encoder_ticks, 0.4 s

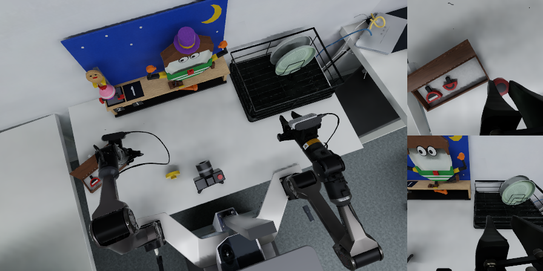R joints 0 29 -32 0 35 0, 217 -291 269, 88 1 -47, 2 -100 2, 35. L joints 3 92 -54 -1 46 11, 312 308 78, 18 0 -98, -14 -99 -3, 29. Camera 23 72 1080, 26 -8 -96, -32 -95 0
2049,2373,1685,2049,2446,2043,35,2078,3097,1436,2036,2567,2170,29

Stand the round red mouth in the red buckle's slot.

2049,2373,1685,2049,2446,2043,35,1982,3048,1446,2018,2612,2242,0
